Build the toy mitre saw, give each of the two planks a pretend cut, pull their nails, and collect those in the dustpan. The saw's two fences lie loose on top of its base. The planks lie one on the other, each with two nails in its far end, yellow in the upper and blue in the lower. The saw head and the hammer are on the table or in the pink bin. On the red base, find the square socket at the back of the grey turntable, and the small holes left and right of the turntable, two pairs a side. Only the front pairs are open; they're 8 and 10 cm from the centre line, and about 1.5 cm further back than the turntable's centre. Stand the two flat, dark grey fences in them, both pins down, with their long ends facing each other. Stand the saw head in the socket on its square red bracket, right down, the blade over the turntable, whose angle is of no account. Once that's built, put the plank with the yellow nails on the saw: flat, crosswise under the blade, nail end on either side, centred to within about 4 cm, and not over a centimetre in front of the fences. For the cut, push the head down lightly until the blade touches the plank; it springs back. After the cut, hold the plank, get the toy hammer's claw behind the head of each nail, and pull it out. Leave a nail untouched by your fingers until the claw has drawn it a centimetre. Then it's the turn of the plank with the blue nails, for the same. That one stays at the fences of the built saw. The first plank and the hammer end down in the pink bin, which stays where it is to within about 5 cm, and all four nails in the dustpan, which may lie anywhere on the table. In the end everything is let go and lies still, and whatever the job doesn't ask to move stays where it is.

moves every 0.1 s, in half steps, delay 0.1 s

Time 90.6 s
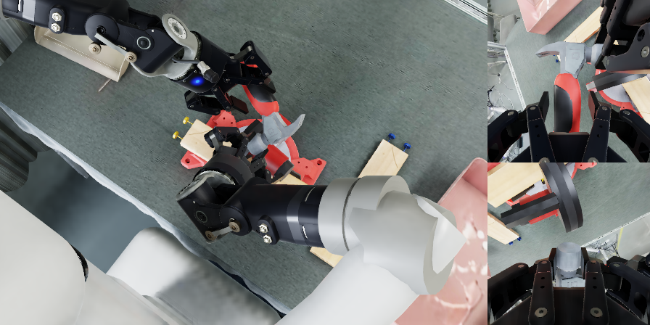C574 R513714317534570563443462573031e543637265 L513705331563578498573442537055e416648346

L507506503
Re500500500 L504506502e501516502
L505508504
L503506505
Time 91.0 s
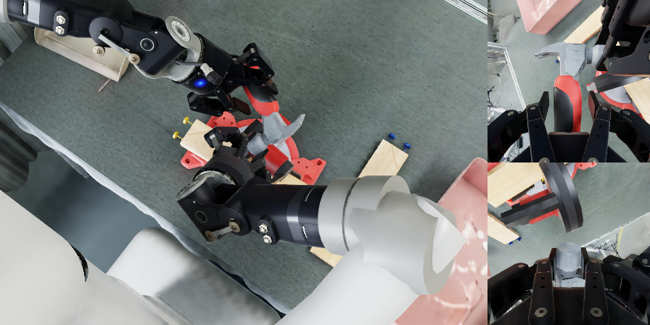C574 R513714317534570563443462573031e543637265 L514706331563578498573442537055e417651346

L501502502500498500460
L501500502500498500460
L501500502500500500460
L500500500500500500464
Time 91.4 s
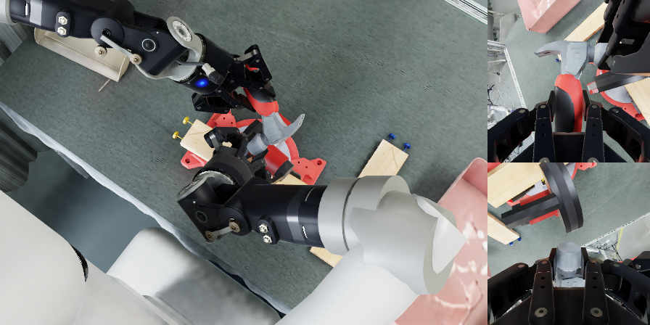C574 R513714317534570563443462573031e543637265 L514706331563578498573442537037e417651346

L500500500500500500464
L500500500500500500464
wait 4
R500500500500500500519
R500500500500500500519
R500500500500500500515
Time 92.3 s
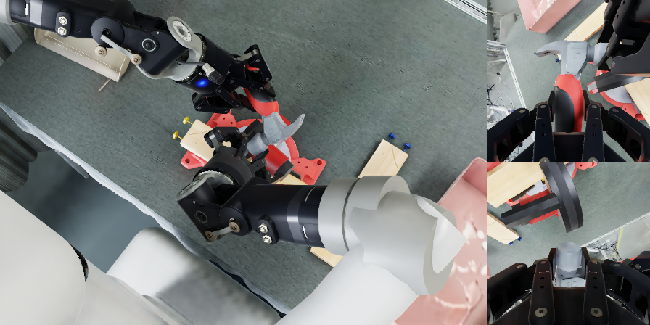C574 R513714317534570563443462573039e543637265 L514706331563578498573442537037e417651346

hold
hold
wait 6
R494488487
R487476475
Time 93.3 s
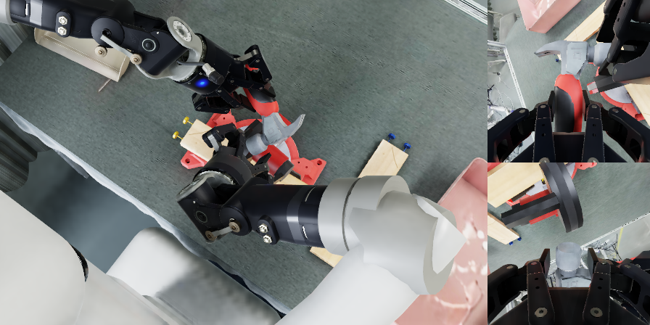C574 R512714316534570563443463573048e543636265 L514706331563578498573442537037e417651346

R489472474498502504500 L474514508503498500490
R497474475496508508500 L448526517506494501490
R501482487499506506500 L460522516504494502490
R505494494499508508500 L462522515503496500490
